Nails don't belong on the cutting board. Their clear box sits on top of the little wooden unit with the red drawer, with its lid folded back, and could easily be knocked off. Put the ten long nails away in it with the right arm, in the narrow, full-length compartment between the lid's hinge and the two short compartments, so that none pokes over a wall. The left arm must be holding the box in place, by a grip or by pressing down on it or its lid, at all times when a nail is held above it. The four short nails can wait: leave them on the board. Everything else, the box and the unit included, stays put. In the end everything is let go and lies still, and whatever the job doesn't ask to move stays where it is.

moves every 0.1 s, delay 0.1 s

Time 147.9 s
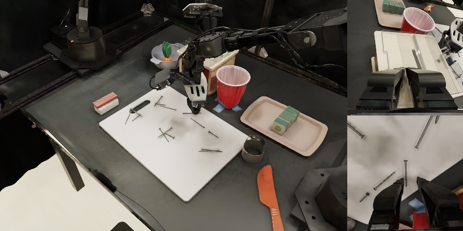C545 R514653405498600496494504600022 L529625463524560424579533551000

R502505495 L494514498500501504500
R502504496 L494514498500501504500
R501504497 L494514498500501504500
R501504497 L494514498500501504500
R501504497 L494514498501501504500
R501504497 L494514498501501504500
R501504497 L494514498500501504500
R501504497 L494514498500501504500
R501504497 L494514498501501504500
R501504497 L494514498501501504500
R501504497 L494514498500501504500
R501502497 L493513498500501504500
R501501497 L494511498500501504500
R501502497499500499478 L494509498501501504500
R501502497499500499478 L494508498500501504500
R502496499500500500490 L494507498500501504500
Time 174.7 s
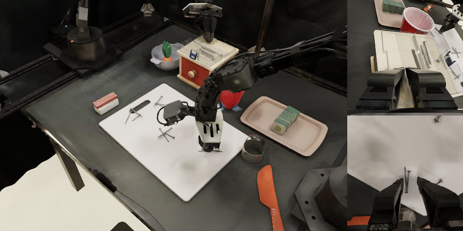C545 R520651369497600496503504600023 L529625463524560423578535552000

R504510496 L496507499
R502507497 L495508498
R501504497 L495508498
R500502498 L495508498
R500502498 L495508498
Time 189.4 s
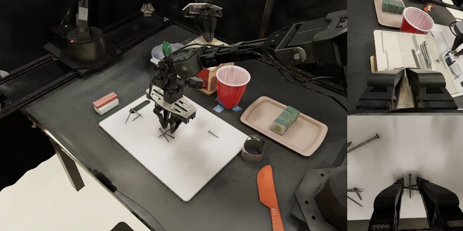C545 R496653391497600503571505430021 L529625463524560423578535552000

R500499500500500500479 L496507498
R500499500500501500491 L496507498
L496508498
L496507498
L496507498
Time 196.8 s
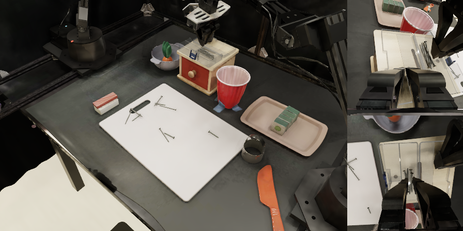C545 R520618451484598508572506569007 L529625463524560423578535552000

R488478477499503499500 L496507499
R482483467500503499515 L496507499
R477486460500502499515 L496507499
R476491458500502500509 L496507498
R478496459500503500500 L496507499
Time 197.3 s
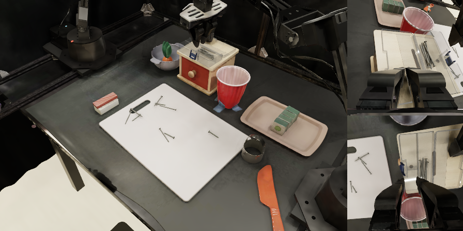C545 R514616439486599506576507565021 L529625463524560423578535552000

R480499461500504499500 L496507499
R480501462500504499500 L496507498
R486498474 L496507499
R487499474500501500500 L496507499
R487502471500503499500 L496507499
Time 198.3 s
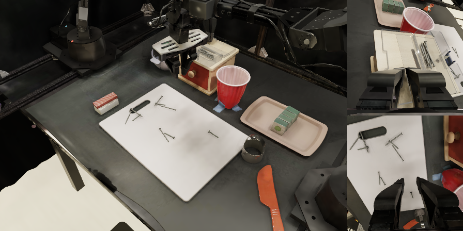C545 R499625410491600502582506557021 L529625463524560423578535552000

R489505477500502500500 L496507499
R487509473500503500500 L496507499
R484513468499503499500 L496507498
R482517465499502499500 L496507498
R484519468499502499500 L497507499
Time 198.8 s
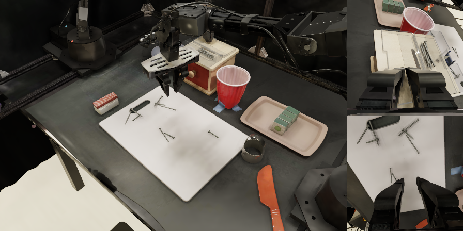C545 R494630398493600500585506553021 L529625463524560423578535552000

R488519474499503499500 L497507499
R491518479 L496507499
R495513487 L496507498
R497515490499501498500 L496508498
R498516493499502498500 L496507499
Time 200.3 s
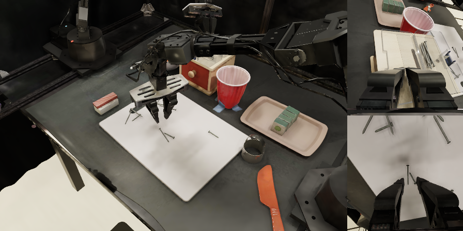C545 R489642389494600498587506548021 L529625463524560423578535552000

R501505497 L496507499
R500503497 L497507499
R500502498 L496507499
L496507499
L496508498
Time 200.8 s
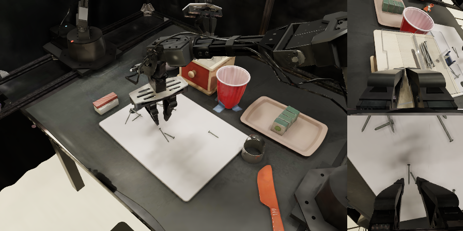C545 R489644388495600497588506548021 L529625463524560423578535552000

L496507499
L496508498
L496507499
L496507498
L496507499
R500507500 L496507499
R500514500 L496507498
R499517500 L496507499
R500514500 L496507499
R499511500 L497507499
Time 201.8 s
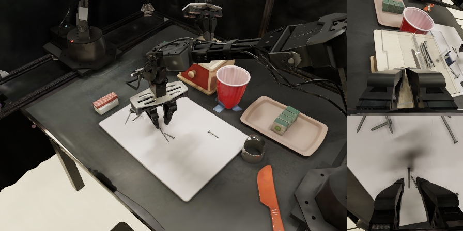C545 R489649388495600497588506548021 L529625463524560423578535552000

R500510500 L496507498
R500509500 L496507499
R500506499 L496507499
R500506500 L496507498
R499507500 L496507498
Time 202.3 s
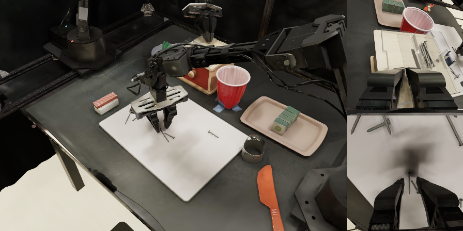C545 R489652388495600498588506548021 L529625463524560423578535552000

R499507500 L496507498
R500504500 L496507498
R500502499 L497507499
L497507499
L496507498
R500502499 L496507498
L496507498
L496507499
R500502499 L496507498
R500502499 L496507498
R500502499 L497507499
R500502499 L497507499
L496507499
R500502499 L496507498
R500501499500500500479 L496507498
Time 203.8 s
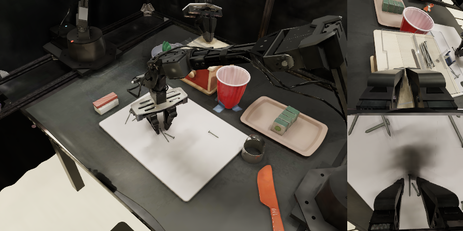C545 R489653388495600498588506548021 L529625463524560423578535552000

R500502499500500500479 L496507498
R500501499500500500491 L496507499
L496507499
L496507498
R500502499 L496507499
R499495499 L496507498
R499489499 L496507498
R500477500502496501499 L496507498
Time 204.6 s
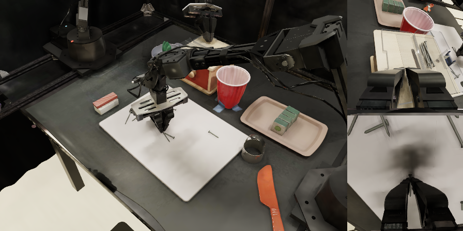C545 R489653388496600498588505548002 L529625463524560423578535552000

R499464502505492503499 L497507499
R499451508508486506499 L496507498
R502447512509483508499 L496507498
R502462509507488506499 L496507498
R501478506504495504499 L496507498
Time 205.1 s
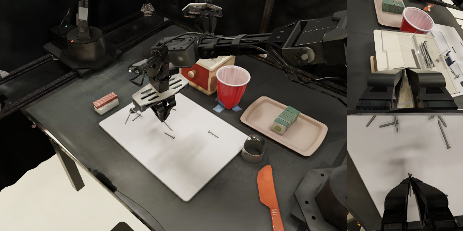C545 R489639388490599504578505563002 L529625463524560423578535552000

R502489505 L497507499
R501490505 L497507499
R501490505 L496507498
R501490505 L496507498
R501493503 L496507498
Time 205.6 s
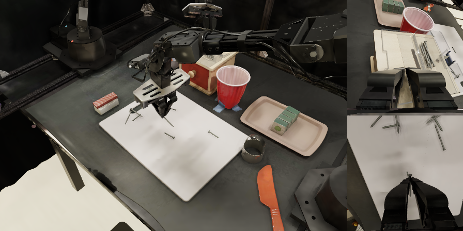C545 R490638389489599505577505563002 L529625463524560423578535552000

R500495503 L496507498
R500497501 L496507498
R500499500 L497507499
L497507499
L496507498
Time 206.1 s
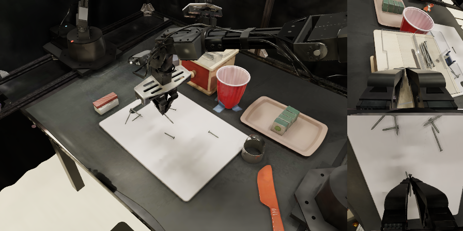C545 R490637390488599505577506563002 L529625463524560423578535552000

L496507498
L496507498
L497507499
L496507498
L496507498
L496507498
L497507499
R507486513 L496507498
R514472528501499500499 L496507498
R518467538 L496507498
R519470540501500502499 L497507499
R517475536 L497507499
R510482524 L496507498
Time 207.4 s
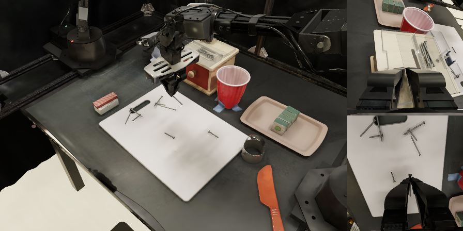C545 R497627403488599505576505565002 L529625463524560423578535552000

R510484524501500501499 L496507498
R511485528 L496507498
R514483534501499501499 L496507498
R512492527 L496507498
R513496527 L497507499
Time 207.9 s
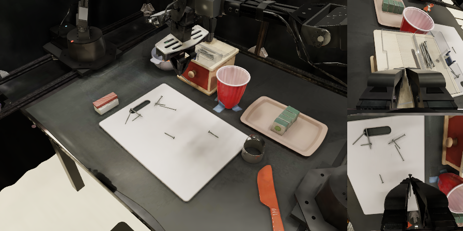C545 R503619414487599507575505566002 L529625463524560423578535552000

R513496530499499500499 L497507499
R516494535 L496507498
R513498527 L496507498
R514499528500501500499 L496507498
R513498530 L496507498
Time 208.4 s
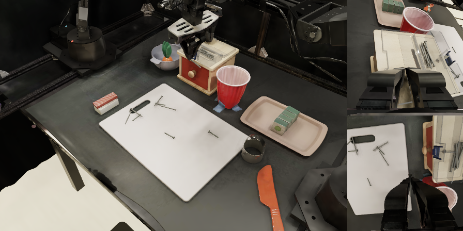C545 R509615426486599507574505567002 L529625463524560423578535552000

R516497536500499500499 L496507498
R514499528 L497507499
R515502528 L496507498
R514504530500499501499 L496507498
R514504533 L496507498
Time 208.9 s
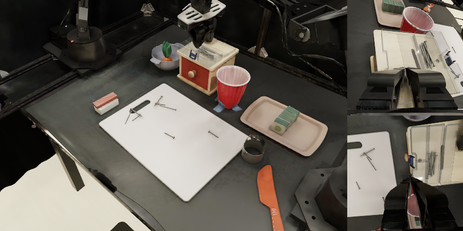C545 R515614438486599508573505568002 L529625463524560423578535552000

R514503528 L496507498
R511509522 L497507499
R506513516 L497507499
R504515513 L496507498
R503513511 L496507498
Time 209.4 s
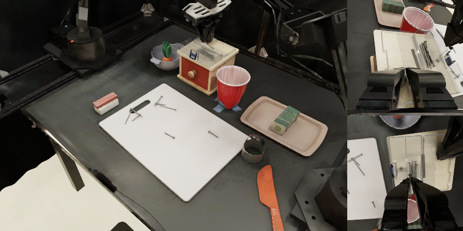C545 R520616448485599508573505568002 L529625463524560423578535552000

R504512511500499500499 L496507498
R502509507 L497507499
R501509505 L497507499
R499509503 L496507498
R499514502 L496507498
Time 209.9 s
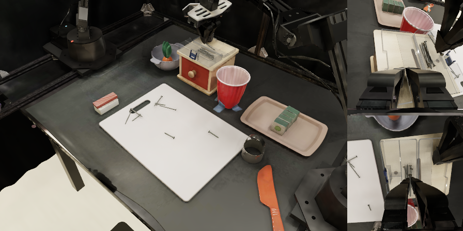C545 R521618450485598509572505569002 L529625463524560423578535552000

R500515500 L496507498
R501515499 L496507498
R501511499 L497507499
R500507500 L497507499
R500504500 L496507498
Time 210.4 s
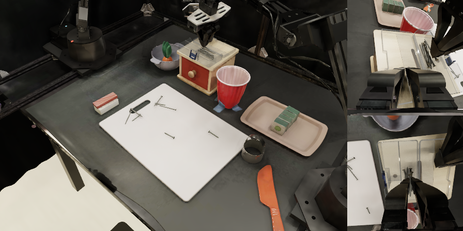C545 R521621450485598509572505569002 L529625463524560423578535552000

R500504500 L496507498
R500504500 L496507498
R500504500 L496507498
R500504500 L496507498
R500504500 L496507498
R500502500 L497507499
L497507499
L496507498
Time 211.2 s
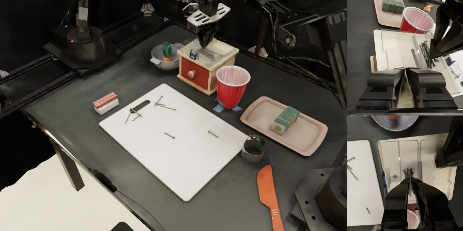C545 R521622450485599508572505569002 L529625463524560423578535552000

L496507498
L496507498
R500499501500500500514 L496507498
R500500500500500500507 L496507498
R499496500 L496507498
R499494501 L497507499
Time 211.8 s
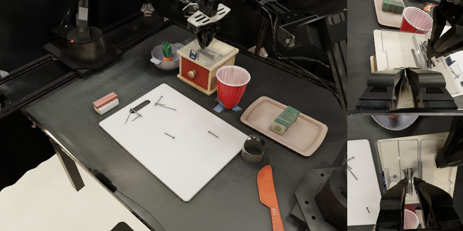C545 R521623450486599508572505569007 L529625463524560423578535551000

R499485500 L497507499
R499477500 L496507498
R493474491499498500500 L496507498
R487473482499496499500 L496507498
R479484473498494498515 L496507498
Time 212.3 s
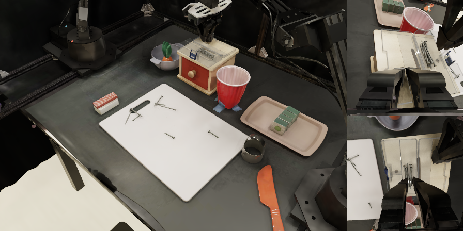C545 R521615449486599506572506570007 L529625463524560423578535551000

R470492466499492498515 L496507498
R468493463500492499509 L497507499
R471498463500492499500 L496507498
R475503465500493498500 L496507498
R477507467500494498500 L496507498
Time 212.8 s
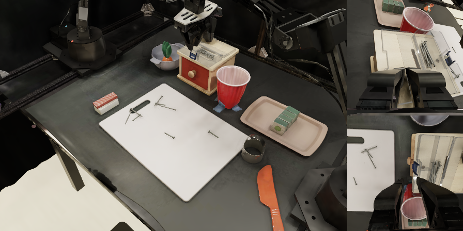C545 R509617435488599502563506577021 L529625463524560423578535551000

R477511467500494498500 L497507499
R477514468500493499500 L497507499
R478516469500493499500 L496507498
R480519471500493498500 L496507498
R481522472500493498500 L496507498
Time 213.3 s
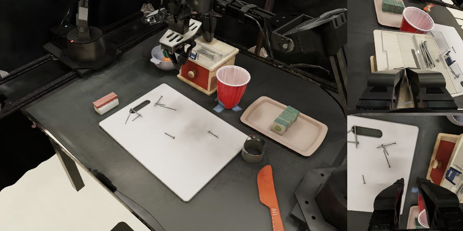C545 R500626422491600499555506583021 L529625463524560423578535551000

R483523475500493498500 L497507499
R485527477500493498500 L496507498
R488533480499493498500 L496507498
R489537481498493498500 L496507498
R493528487498495497500 L497507499
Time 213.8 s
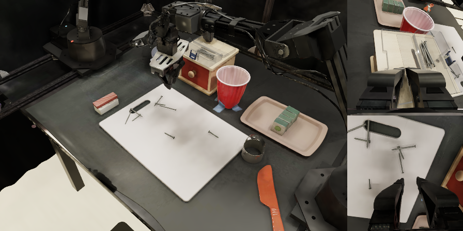C545 R494638414493600498547505588021 L529625463524560423578535551000

R496525490498495497500 L497507499
R498524492499495498500 L496507498
R498525493499495498500 L496507498
R499523493499495498500 L496507498
R499517492499496498500 L496507498
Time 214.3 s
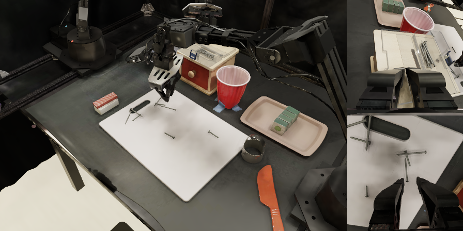C545 R493646412495600496542505591021 L529625463524560423578535551000

R499515493499498498500 L496507498
R500513494 L496507498
R500513495 L496507498
R500510495 L496507498
R501511494 L496507498
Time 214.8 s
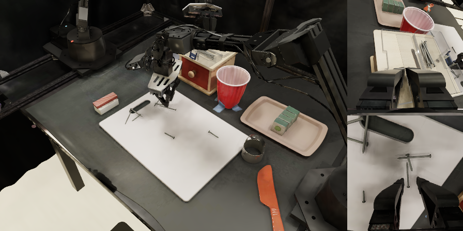C545 R493650412495600496541506591021 L529625463524560423578535551000

R500511495 L497507499
R500512495 L496507498
R500508495 L496507498
R501506494 L496507498
R501505494 L497507499
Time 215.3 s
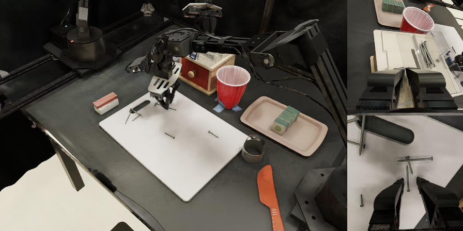C545 R493653412496600496541506591021 L529625463524560423578535551000

R500503495 L497507499
R500504495 L496507498
R500503495 L496507498
R500503495 L496507498
R500502497 L497507499
R501502498 L497507499
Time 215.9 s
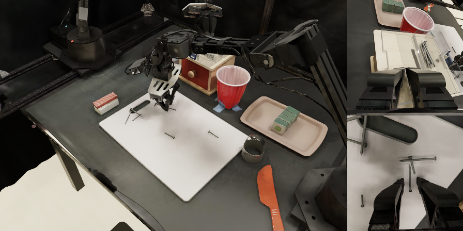C545 R493653411496600496540505592021 L529625463524560423578535551000

R501501499 L496507498
R501501499 L496507498
R500501499 L496507498
L496507498
R500501499500500500479 L496507498
R500501499500500500479 L497507499
R501501501500500500491 L497507499
R502501502 L496507498
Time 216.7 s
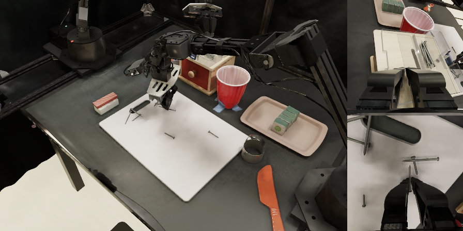C545 R492653410497600496539505592002 L529625463524560423578535551000

R502500502 L496507498
R502502501 L496507498
R501495501 L497507499
R501489501 L497507499
R503477502500505501499 L496507498
R502465504501510502499 L496507498
R502451510504516504499 L496507498
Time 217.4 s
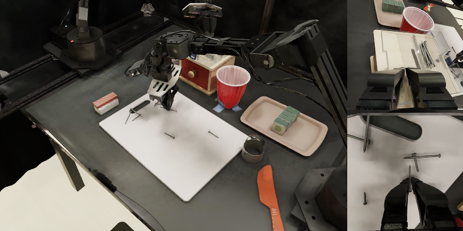C545 R494652409499600494544506590002 L529625463524560423578535551000

R503442514505519505499 L497507499
R501453514505513505499 L497507499
R499467510504506504499 L496507498
R497479507503502504499 L496507498
R496481506503501503499 L496507498
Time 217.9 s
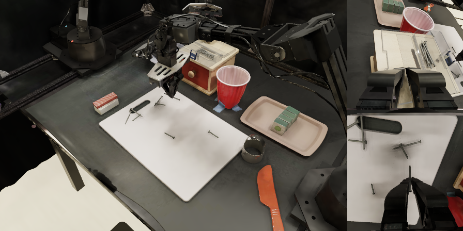C545 R496642411496600496558505581002 L529625463524560423578535551000

R495481506503500503499 L497507499
R496483506503501503499 L497507499
R497486505503501503499 L496507498
R498492503 L496507498
R499496502 L496507498
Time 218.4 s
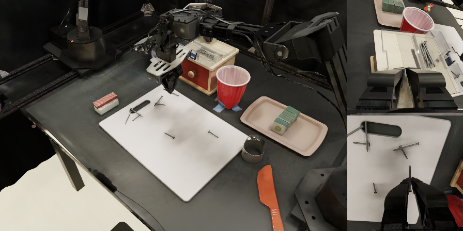C545 R494637413493600499558505581002 L529625463524560423578535551000

L496507498
L496507498
L497507499
L497507499
L496507498
L496507498
R505482506500502500499 L496507498
R510464511500504501499 L496507498
R519454520501505501499 L496507498
R525453527501506501499 L497507499
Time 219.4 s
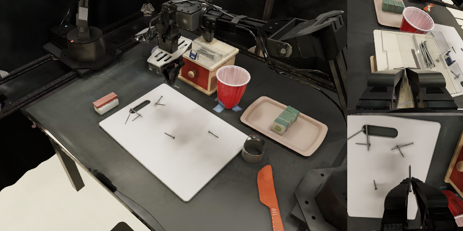C545 R497627416492600500561505579002 L529625463524560423578535551000

R527465529500505500499 L496507498
R527473529500504500499 L496507498
R524482526499503500499 L496507498
R524492526499503500499 L496507498
R525501527498503499499 L496507498
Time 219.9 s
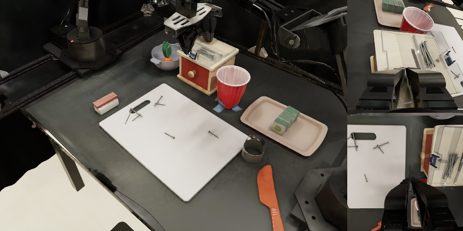C545 R508612430490599503567504574002 L529625463524560423578535551000

R526503528498503499499 L496507498
R526509529498503499499 L497507499
R525514528498502499499 L497507499
R522518525497502499499 L496507498
R516516518 L496507498
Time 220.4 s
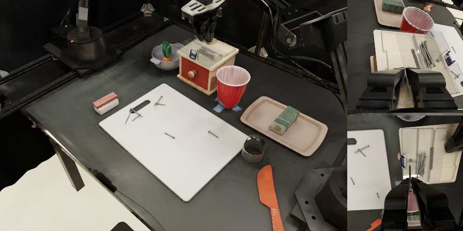C545 R520611443490599505572504570002 L529625463524560423578535551000

R510521511497500500499 L496507498
R505524506498500500499 L496507498
R503527504 L496507498
R503525502497500499499 L496507498
R504522501497499499499 L497507499
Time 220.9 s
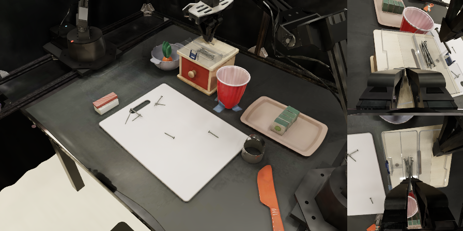C545 R523615448489599506573505568002 L529625463524560423578535551000

R502518499497499499499 L496507498
R501518498497499499499 L496507498
R501520497497499498499 L496507498
R500521497497499498499 L497507499
R500521496497499499499 L496507498
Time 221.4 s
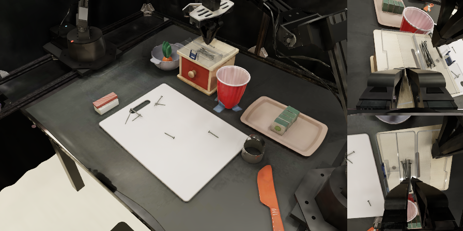C545 R523619448489599506574504568002 L529625463524560423578535551000

R500518496497499499499 L496507498
R500514496497499499499 L496507498
R500510497497499499499 L497507499
R500509496497499499499 L497507499
R500509497 L496507498
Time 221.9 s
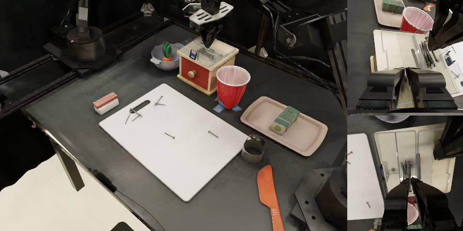C545 R524621448489599505574505568002 L529625463524560423578535551000

R499510497 L496507498
R500509498 L496507498
R500509498 L496507498
R500506498 L496507498
R500503499 L497507499
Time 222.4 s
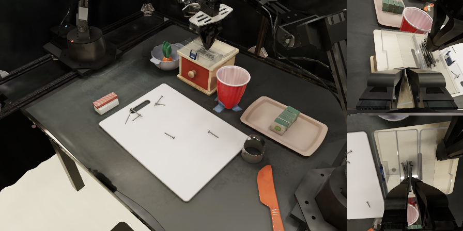C545 R523623448490599503573506568002 L529625463524560423578535551000

L496507498
L496507498
L496507498
L496507498
L497507499
L497507499
L496507498
R500499499500499500514 L496507498
